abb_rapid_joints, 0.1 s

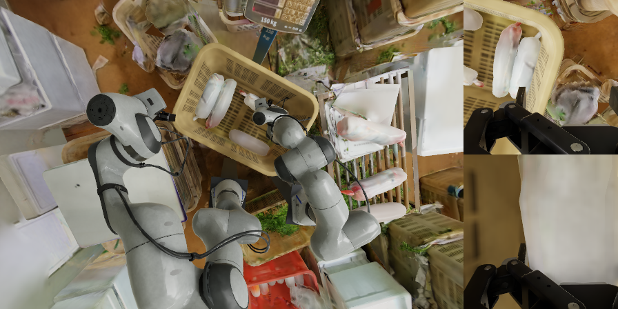R joints 37 82 -10 -90 -55 167 23, 480 6 -271, 22 -27 -94, -89 33 -30, 82. L joints -4 -10 42 -134 8 126 40, 382 519 287, 0 -1 -100, 11 99 -1, 87. Camera 391 242 1051, -18 -2 -98, 9 -100 0
T_ROB_R: MoveAbsJ [37.3,81.7,-10.2,-89.8,-55.2,167.0,22.9], vmax, fine, tool0;
T_ROB_R: g_MoveTo 82.2;
T_ROB_L: MoveAbsJ [-3.8,-9.6,41.6,-134.4,8.0,126.4,39.5], vmax, fine, tool0;
T_ROB_L: g_MoveTo 87.3;

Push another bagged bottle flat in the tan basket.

T_ROB_R: MoveAbsJ [39.9,83.7,-13.2,-87.6,-55.2,167.2,27.0], vmax, fine, tool0;
T_ROB_R: g_MoveTo 42.6;
T_ROB_L: g_MoveTo 87.6;
